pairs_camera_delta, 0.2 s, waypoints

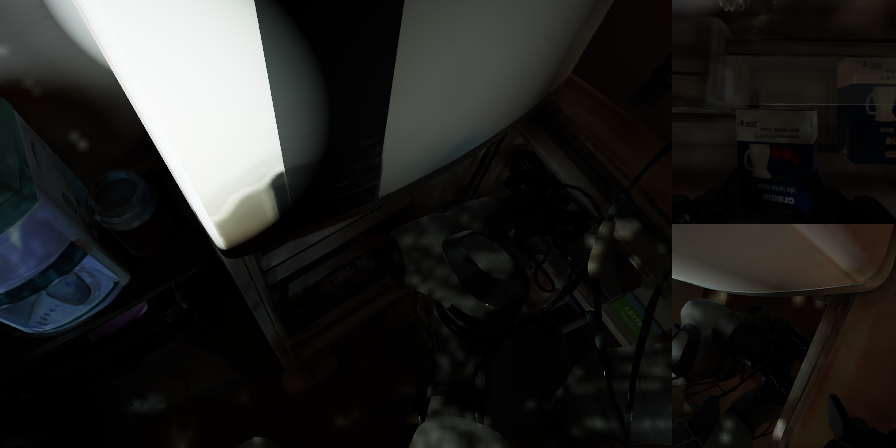R 405 -162 558, -56 67 49, 48 -22 85, 89. L 388 -46 673, 89 -27 37, -42 -79 45, 60. Camera 906, 0 -49 -87

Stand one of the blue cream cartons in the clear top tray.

R: position x=+0 y=+0 z=+1 rotation rx=+0.0 ry=+0.1 rz=+0.0 | L: position x=-13 y=+0 z=-7 rotation rx=+0.4 ry=-0.1 rz=-0.3 grip=-40
